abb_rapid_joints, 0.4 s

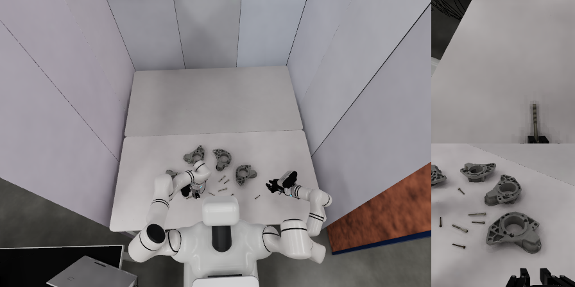R joints -4 110 -62 -98 -116 -88 119, 321 -272 144, 48 47 -74, 67 -74 -4, 20. L joints -66 -114 139 42 120 78 17, 311 140 14, -8 19 -98, 93 38 0, 8. Camera -110 17 1386, 48 -1 -88, -3 -100 -1
T_ROB_R: MoveAbsJ [-3.7,109.6,-62.2,-98.1,-116.2,-88.1,119.4], vmax, fine, tool0;
T_ROB_R: g_MoveTo 20.0;
T_ROB_L: MoveAbsJ [-65.9,-114.1,139.0,42.5,119.7,78.0,16.9], vmax, fine, tool0;
T_ROB_L: g_MoveTo 8.3;

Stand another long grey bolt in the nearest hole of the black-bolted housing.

T_ROB_R: g_MoveTo 19.8;
T_ROB_L: MoveAbsJ [-68.0,-114.3,128.8,27.6,114.5,78.7,-7.2], vmax, fine, tool0;
T_ROB_L: g_MoveTo 0.0;
